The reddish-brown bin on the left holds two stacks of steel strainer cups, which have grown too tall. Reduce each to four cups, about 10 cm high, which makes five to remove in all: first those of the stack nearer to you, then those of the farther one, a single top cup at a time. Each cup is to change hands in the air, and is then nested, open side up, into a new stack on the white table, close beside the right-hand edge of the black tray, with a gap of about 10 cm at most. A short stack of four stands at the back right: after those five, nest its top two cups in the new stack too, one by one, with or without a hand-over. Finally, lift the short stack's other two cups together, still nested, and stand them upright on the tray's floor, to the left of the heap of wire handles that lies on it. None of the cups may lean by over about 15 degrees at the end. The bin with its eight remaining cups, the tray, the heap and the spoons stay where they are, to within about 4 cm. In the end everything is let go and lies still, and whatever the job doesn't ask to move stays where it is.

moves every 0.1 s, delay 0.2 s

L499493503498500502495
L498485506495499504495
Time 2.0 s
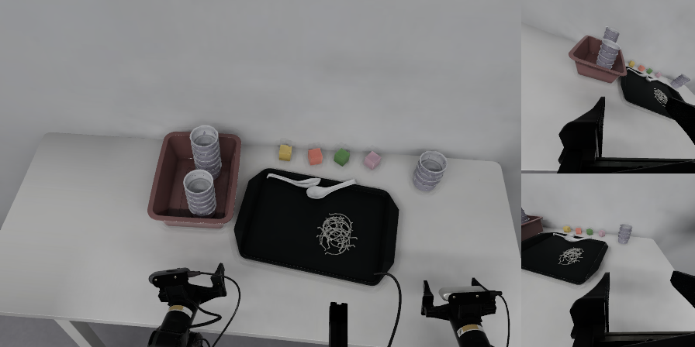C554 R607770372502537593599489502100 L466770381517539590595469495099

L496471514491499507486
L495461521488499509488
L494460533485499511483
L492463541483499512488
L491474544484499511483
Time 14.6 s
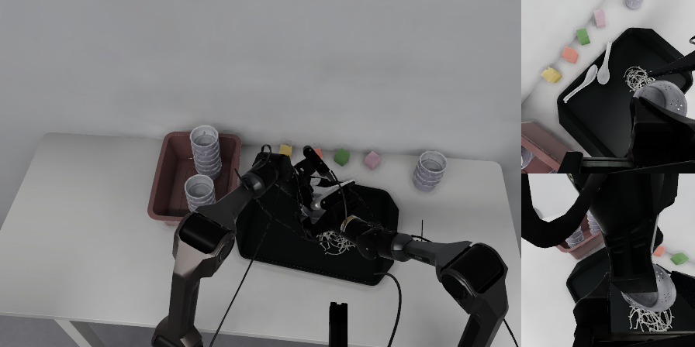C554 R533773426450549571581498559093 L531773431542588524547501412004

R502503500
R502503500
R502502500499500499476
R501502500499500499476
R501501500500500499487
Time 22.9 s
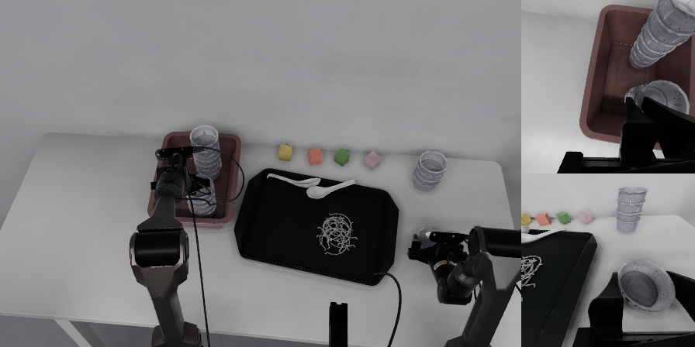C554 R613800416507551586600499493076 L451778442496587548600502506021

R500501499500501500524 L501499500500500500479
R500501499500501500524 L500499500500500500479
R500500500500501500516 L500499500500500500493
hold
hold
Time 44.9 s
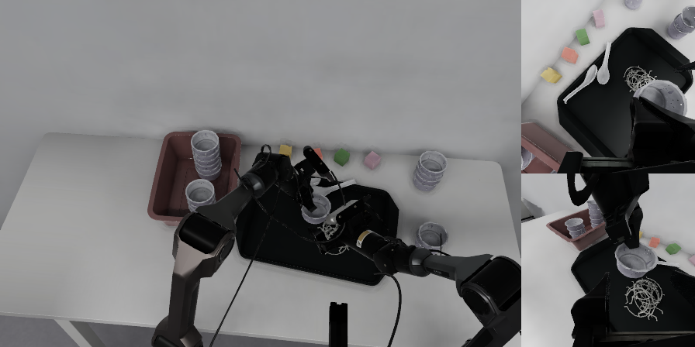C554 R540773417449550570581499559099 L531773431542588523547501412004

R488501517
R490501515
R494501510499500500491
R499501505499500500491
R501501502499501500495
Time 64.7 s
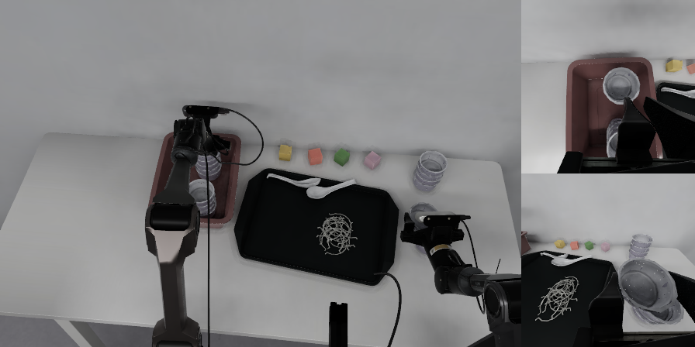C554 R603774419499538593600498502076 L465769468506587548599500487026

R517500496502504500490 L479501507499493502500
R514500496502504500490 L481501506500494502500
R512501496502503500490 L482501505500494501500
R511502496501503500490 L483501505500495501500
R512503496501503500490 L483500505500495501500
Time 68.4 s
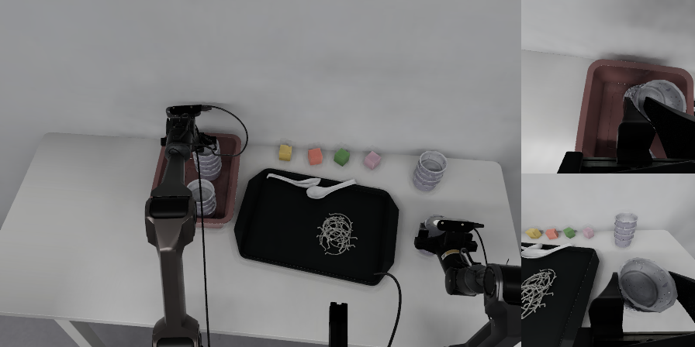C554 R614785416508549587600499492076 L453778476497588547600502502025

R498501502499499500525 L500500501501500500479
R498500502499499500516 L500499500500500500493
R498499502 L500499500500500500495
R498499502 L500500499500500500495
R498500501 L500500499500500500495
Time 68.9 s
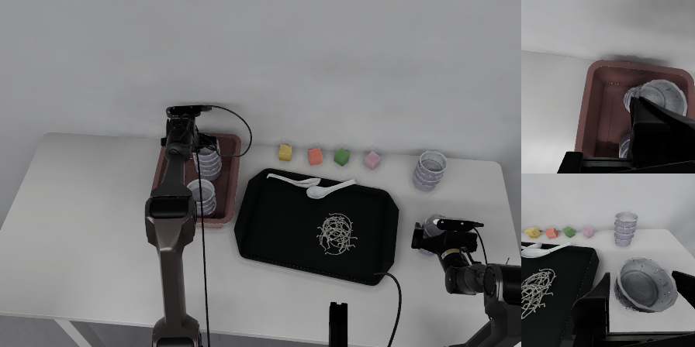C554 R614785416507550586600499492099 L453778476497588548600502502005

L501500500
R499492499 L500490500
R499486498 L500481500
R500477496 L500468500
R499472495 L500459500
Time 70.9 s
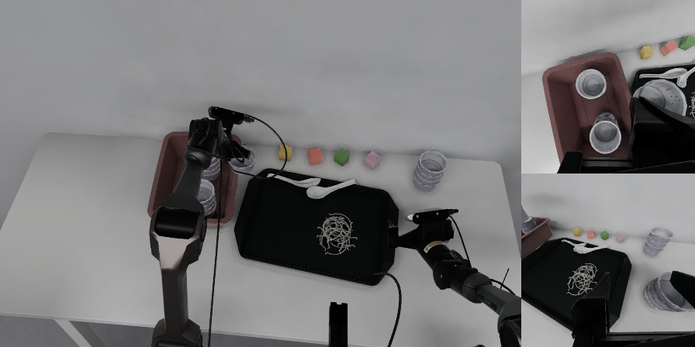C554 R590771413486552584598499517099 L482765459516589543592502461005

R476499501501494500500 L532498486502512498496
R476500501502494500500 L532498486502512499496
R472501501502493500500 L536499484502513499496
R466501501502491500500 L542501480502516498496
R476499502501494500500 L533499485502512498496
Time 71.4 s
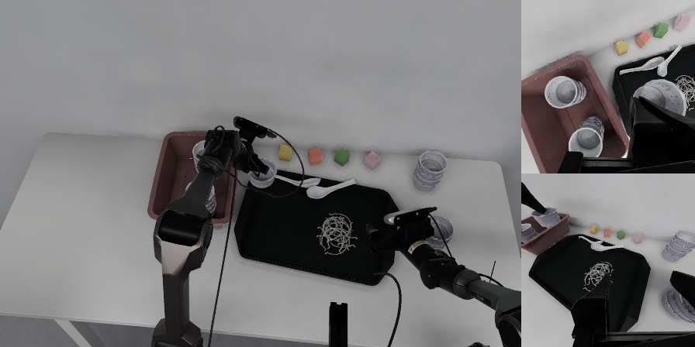C554 R577771412475552582595499530099 L495767451524589539583502445005

R476499502501493500500 L532499485502512498496
R472501501501492500500 L535499483502513498496
R466503499501490500500 L542501479502516498496
R475502500501493500500 L532499484501512498496
R474500500501493501500 L532499484501512498496
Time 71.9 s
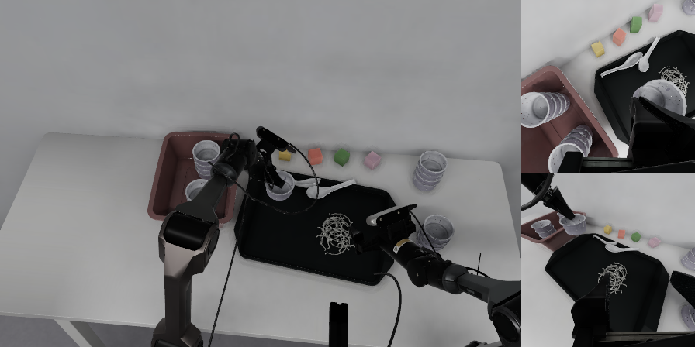C554 R565772413465552578591499541099 L508770444531589534572502431005

R472500501501492501500 L533500484501512498496
R470500500501492501500 L535502482501513498496
R473500500501493501500 L533503483500512498496
R478500500501494500500 L528504486500510498496
R483501500501495500500 L523505489500508499496
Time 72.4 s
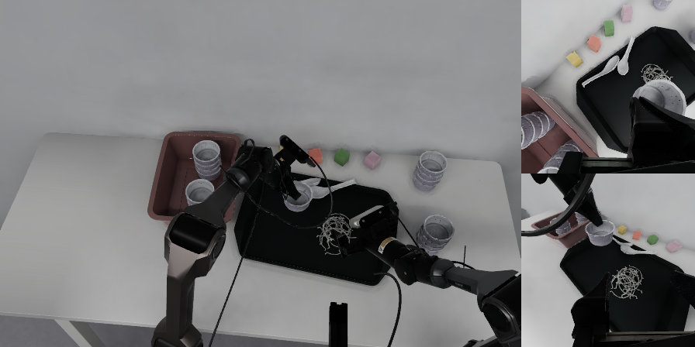C554 R554772412457552574586499551099 L519771437537588530560502420005

R486501500501496500500 L520504491500507499496
R488501500501497501500 L517503492500506499496
R490501500501497501500 L515502493500505499496
R490500501 L515501494500505498496
R490499501501497501500 L515501494499505498496
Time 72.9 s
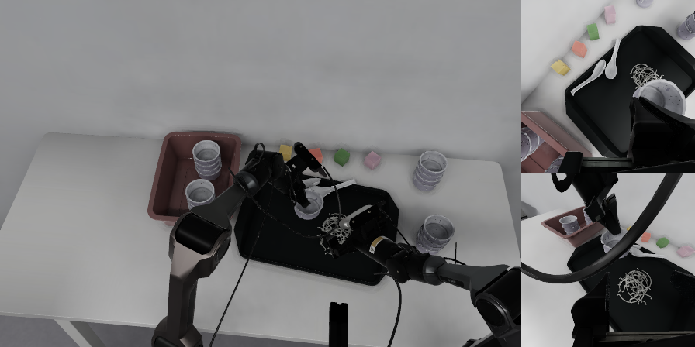C554 R549773412453552571583499556099 L526772433540588526552502415005

R490499501502497501500 L514501495499505498496
R492499501 L513501495500504499496
R494500501 L511499496500503499496
R496499501 L509499497
R497499501 L507499499
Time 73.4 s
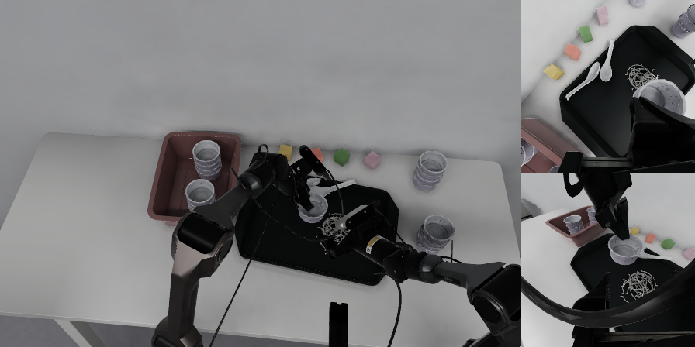C554 R546773412450552570581499558099 L529773432541588524548501412005

R497499501 L506499499
R497499501 L506498499
R498499501 L506498499
L505498499
L504499499
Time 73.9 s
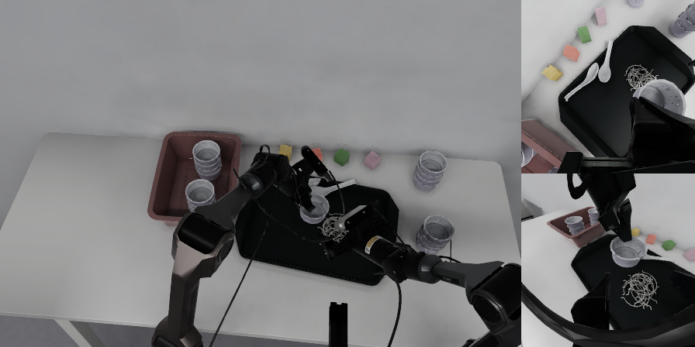C554 R545773412450551570581499559099 L530773432541588524548501412005

L502500499
hold
hold
hold
hold
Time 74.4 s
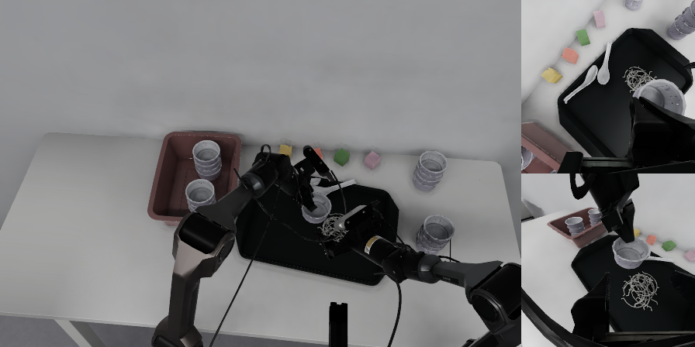C554 R545773412450550570581499559099 L531773431542587524547501412005

R494500507
R488501513
R482502521
R479503525499500499500
R481504523
R485505518498500498500
R489506514498500497500
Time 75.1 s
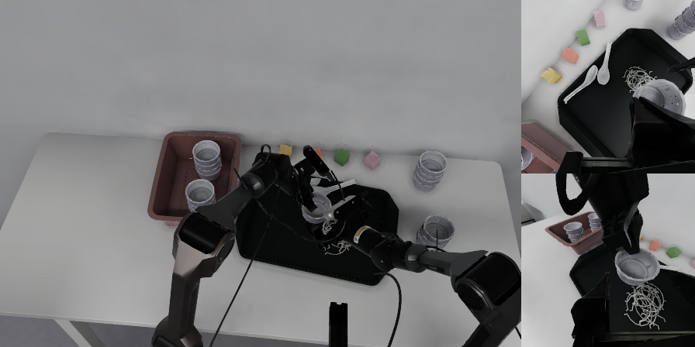C554 R538772420449549571581499559099 L531773431542587524547501412005

R490505513498500498500
R495504507498500498491
R498504502498500498491
R501504499498500498495
R501504498
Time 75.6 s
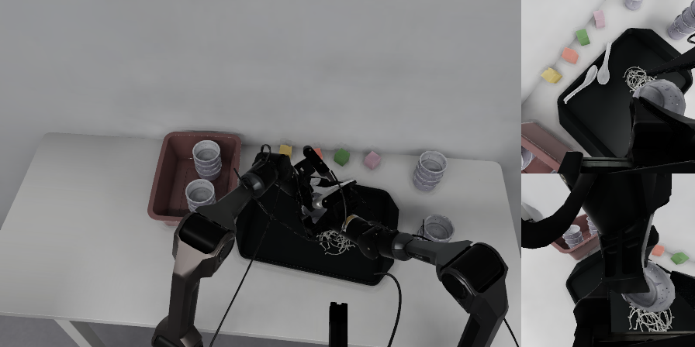C554 R534773427449549571581499558093 L531773431542587524547501412005

R501504498
R501504498
R501503499499500499475
R501502499499500499475
R501501500500500500487
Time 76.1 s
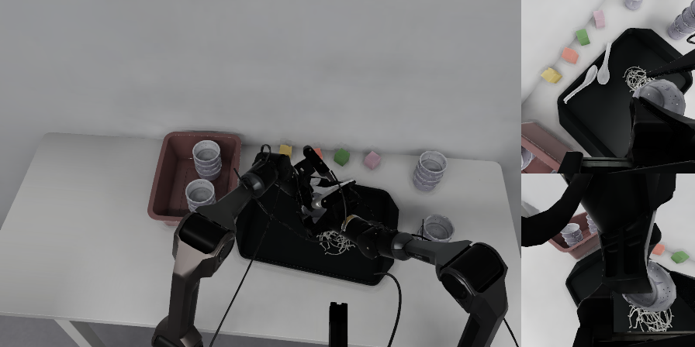C554 R534774426450551570581499558085 L531773431542588523547501412005

R500501499500499500492
R500501499500500500492
R500500500500500500492
L500499500500500500518
L500499500500500500518
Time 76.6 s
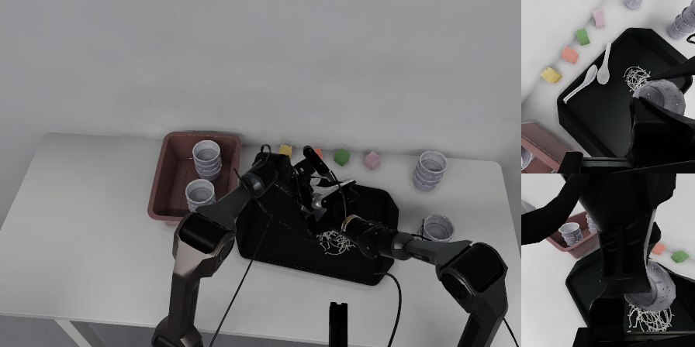C554 R534774426450551570581499558074 L531773431542588523547501412005

L497494499500500500512
L493488498
L489480497
L486473497
R510499499500502500490 L478472499502496498500
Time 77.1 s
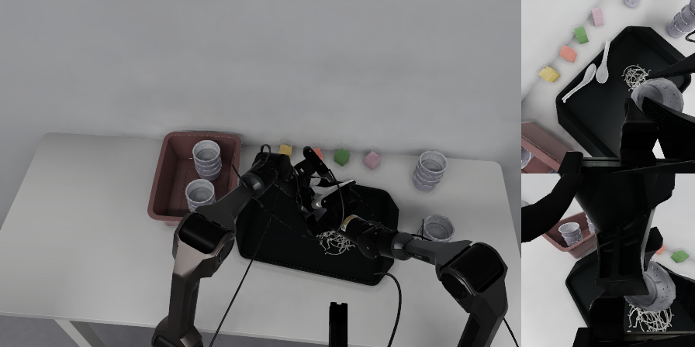C554 R534774426450551570581499558074 L530772430542588522546500411021

R519498498501505500490 L471474501503493498500
R533496497502508501490 L465480500503489497500
R542491498504511501490 L463486499503487497500
R544487501505512502490 L464488500503487496500
R545486501506512502490 L466489499504486496500
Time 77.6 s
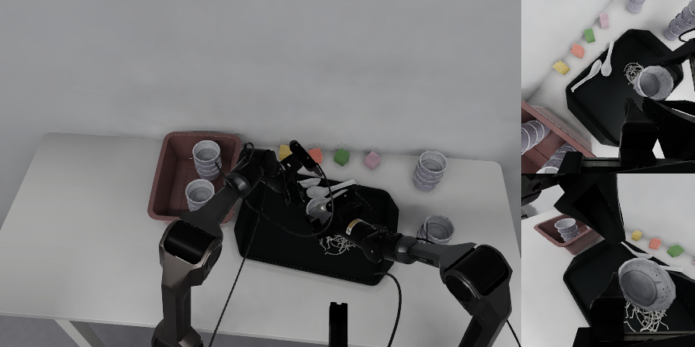C554 R539775424453553571583499555074 L521764428542587525551501414021

R547487501506512502490 L467489496504486496500
R549487500506512502490 L468490494504486496500
R534489501505509501490 L478491497504489497500
R534489500505509501490 L479492495504489497508
R539489499505511501490 L477493492504488497508
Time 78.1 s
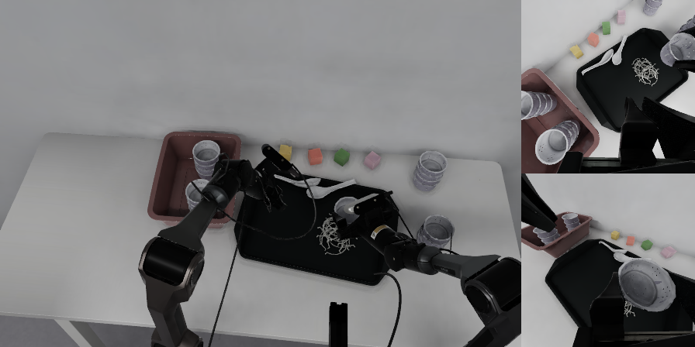C554 R556773423464549580591498542074 L509762425540585534564501423021

R547488499505512502490 L472494489505486498500
R535490500505509501490 L479494494504489498500
R535490500505509501490 L478494493505489499506
R538490498505510501490 L474495490505488499506
R546490498505512501490 L470495486505487499500
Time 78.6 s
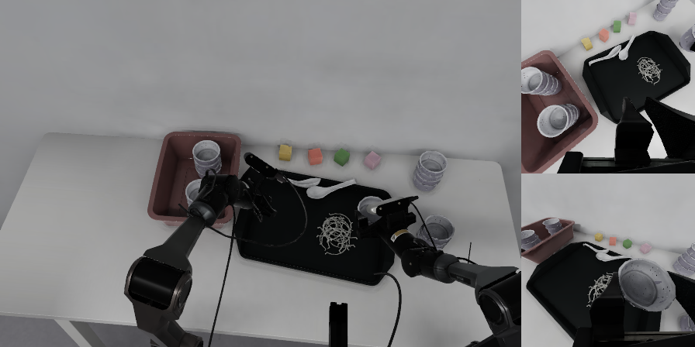C554 R570771421474546585595497530074 L501760420538583542574500433030

R533491498505509501490 L477495492504490499500
R533492498505509501490 L478495491504490499507
R538493498505509501490 L475495488505488499507
R546493497505511501490 L470495484505486499500
R532493498505508501490 L477496491505490500500
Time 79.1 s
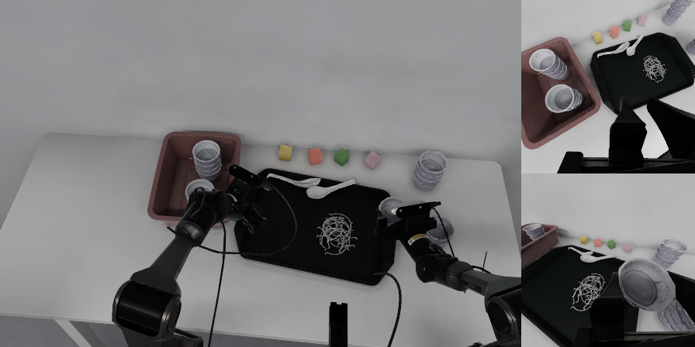C554 R584769420485543589598497518074 L493760414534581548582500443038

R531494497505508501490 L477496491505490499506
R534495497505509501490 L477495490505489499506
R537496497505509501490 L476495488505488499500
R533495497505508500490 L478495490504489499500
R527495497505506500490 L480496493504491500505
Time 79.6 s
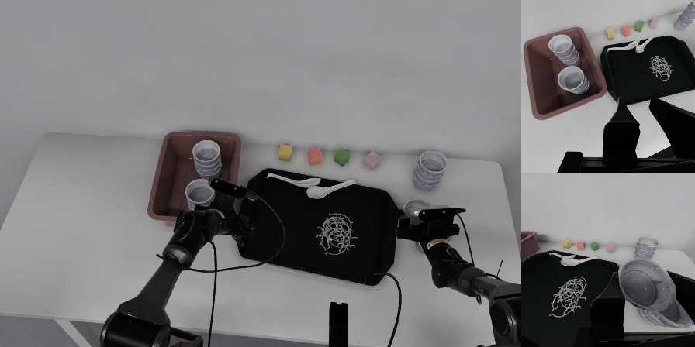C554 R599770419496541591600498505074 L485759407528579555589500455045

R522495498504505500490 L483496494504493500500
R518495498504504500490 L485497495503494500500
R514495498504503500490 L487497496503495500500
R512495498503503500490 L489497497503495500500
R511496498503503500490 L489498497502495500500
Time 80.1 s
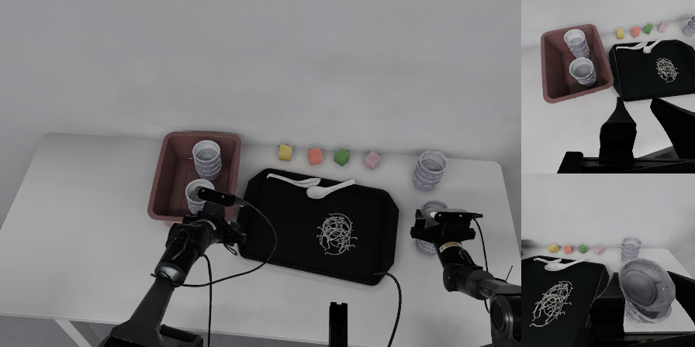C554 R608770418504538592600498497074 L479759403523577560593500463049

R511497498503503500490 L489498498502495501500
R512497498503503500490 L490498498502496501500
R510497499502502500490 L491498498502497501500
R506497499 L493498499
R503498499 L494499499
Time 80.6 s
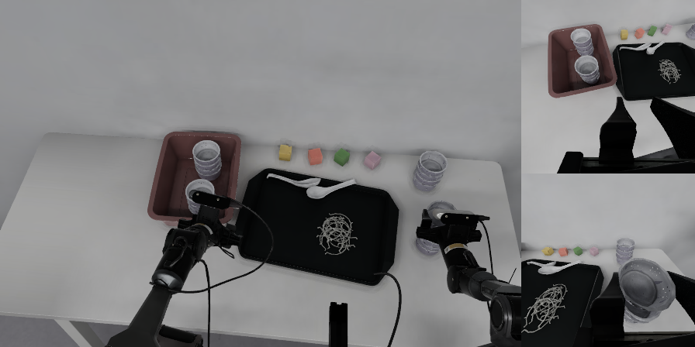C554 R612769417507537593600499493074 L477758402521576562594501467049

R502498499 L495499500
R503498499 L495499500
R503498499 L495499500
R502498499 L495499500
R501498500 L496499500
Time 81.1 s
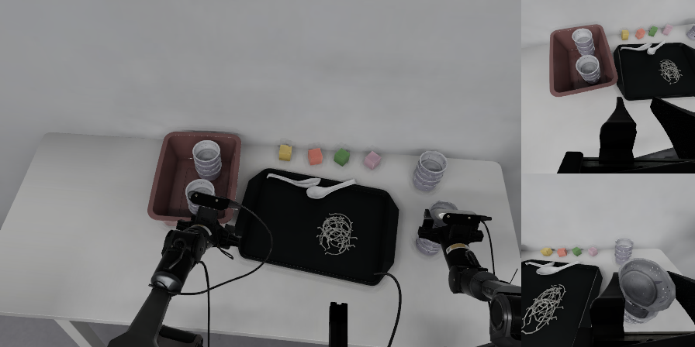C554 R613769417508536593600499492074 L476758401521575562595501468049

R500497500 L498499500
R500498500
hold
hold
hold
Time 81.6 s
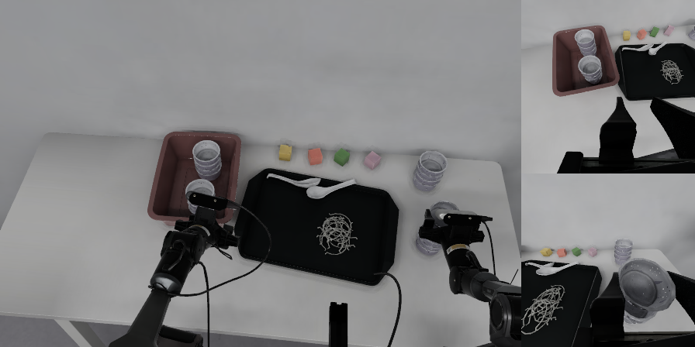C554 R614769417508536593600499492074 L475758401520575563595502469049

R500503499
R499506498
R499510498
R499514498
R499515499
R499515499
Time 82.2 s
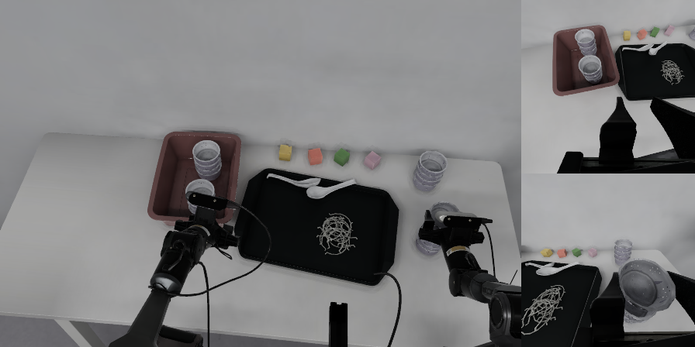C554 R613770416508534594600498492074 L475758401519575563595502469049

R500515500
R500516500
R500512495
R499509491
R499509493494500501490
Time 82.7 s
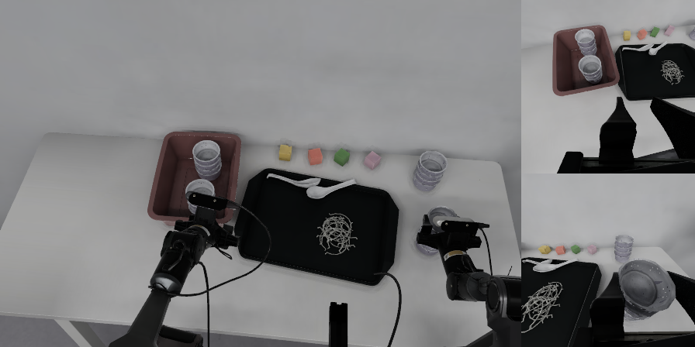C554 R613774416508534594600498492074 L475758401519575563595502469049

R499510498489500501490
R499511502485500501490
R500511505483500501490
R500508506488500501490
R501505506493501501490
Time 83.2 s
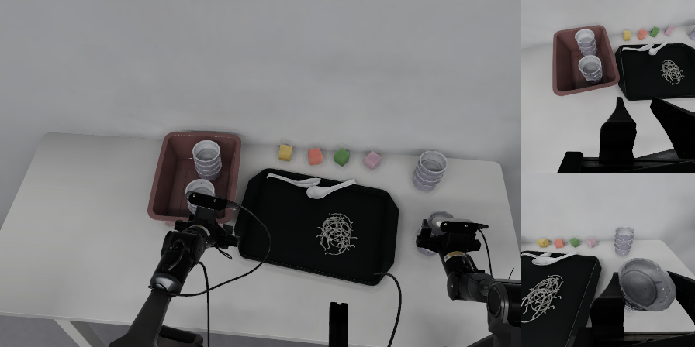C554 R613777414507544590600499493074 L475758401519575563595502469049

R500502505497501500490
R500501504
R500503503498500500526
R499503503498499500526
R499503502498499500518
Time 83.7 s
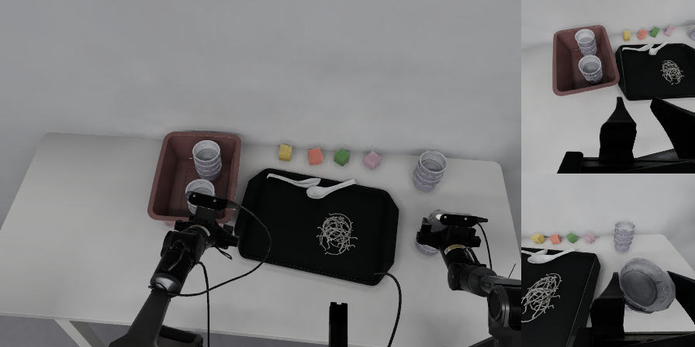C554 R614778416508549587600499491078 L475758401519575563595502469049

R498504502
R499504501
R499504500
R499502500
R499500503496500501500
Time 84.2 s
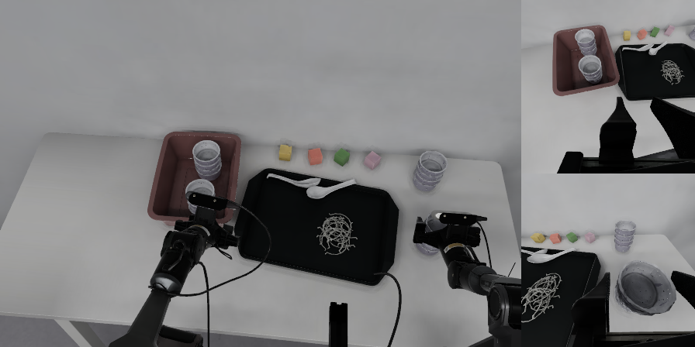C554 R614778416507550586600498492099 L475758401519575563595502469049

R499499506493500501500
R499496509487499502500
R498492511483499502500
R498485507480500502500
R499481502478500502500
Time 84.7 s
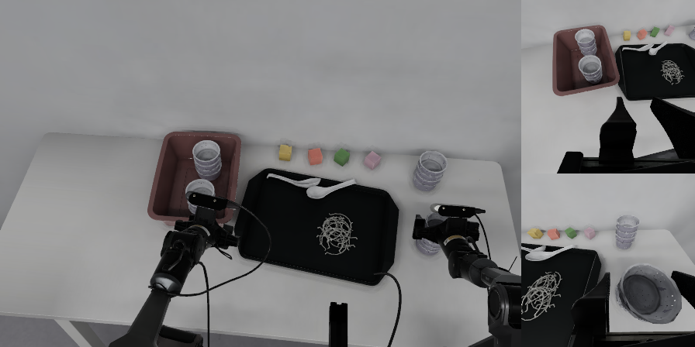C554 R613779419506559580600499493099 L475758401519575563595502469049

R501476494477500501500
R501473488477501501500
R503477499482501500500
R505483513486502500500
R506494528492501500500
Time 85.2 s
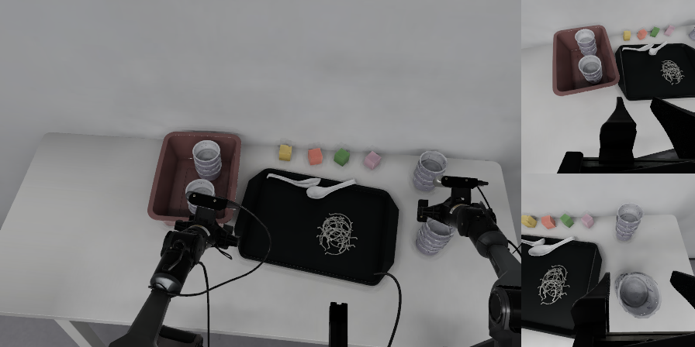C554 R614770421504581559600500493099 L475758401519575563595502469049

R506503535495501500500
R506507537
R506507539499501500500
R507507540
R508506540
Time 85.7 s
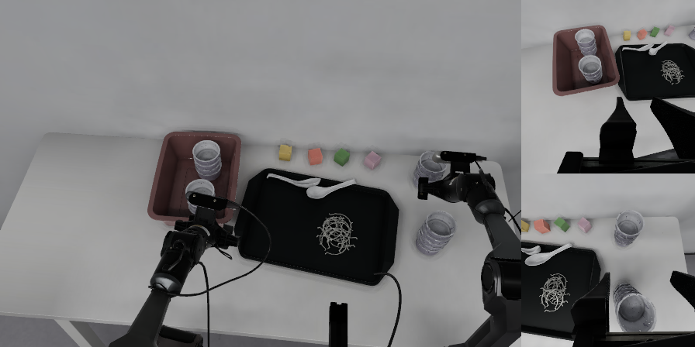C554 R616768434505586551600499492099 L475758401519575563595502469049

R508507540
R508506537
R507506532
R506504525
R505503520
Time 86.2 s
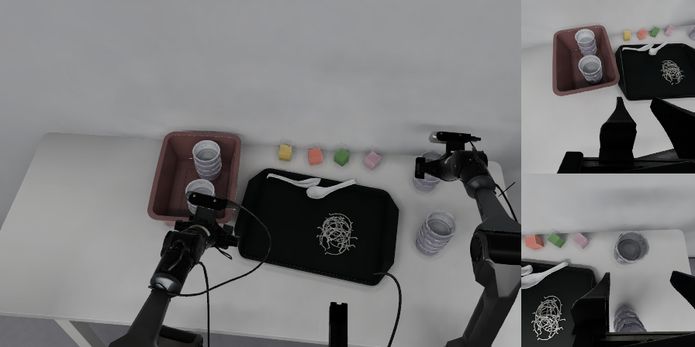C554 R618772451506586550600499491099 L475758401519575563595502469049

R504502516
R503501513
R502501511
R502500509
R502500508
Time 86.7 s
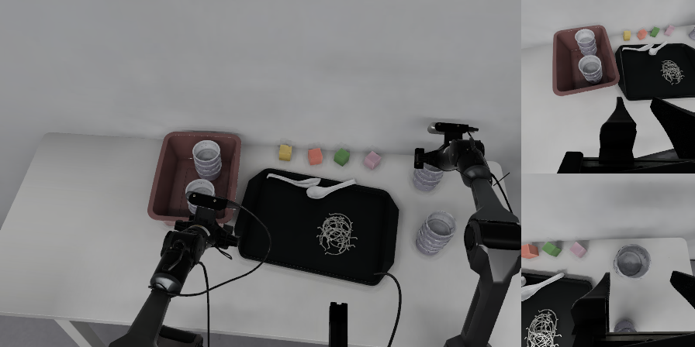C554 R620774459506586550600498491099 L475758401519575563595502469049

R503500508
R503500508
R502499505
R501498502
R501498500
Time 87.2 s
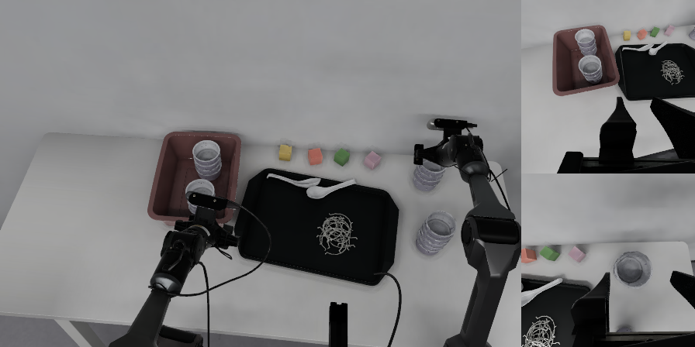C554 R620775463506586550600498491099 L475758401519575563595502469049

R501498500
R501498500
R501498500
hold
hold
hold
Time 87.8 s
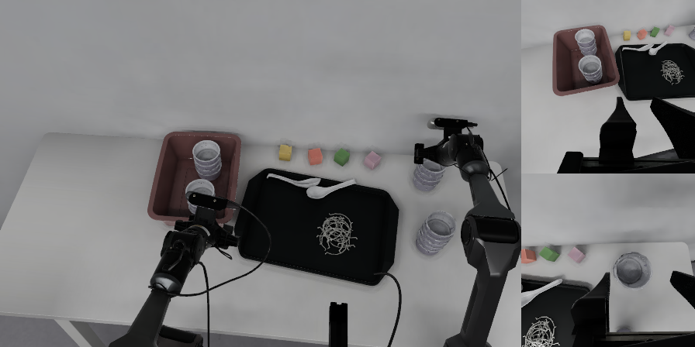C554 R621775464506586550600498491099 L475758401519575563595502469049

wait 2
R499504502
R499508505
R499514507
R499517509
R499517509
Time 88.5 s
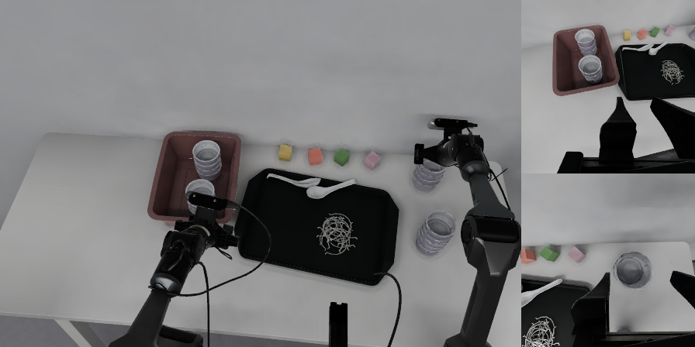C554 R621776464506587549600499491099 L475758401519575563595502469049

R499516508
R499514507
R499515506
R499513503501501500491
R499510501501501500491
